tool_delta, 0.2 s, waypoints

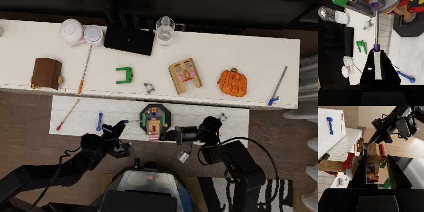R 6 738 -79, -100 0 -4, 0 -99 -12, 36. L -140 748 -29, 47 62 63, 1 71 -71, 12. Camera 870, -1 100 5, 100 1 0

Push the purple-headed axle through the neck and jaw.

R498498498501499501464 L500500500500500500488
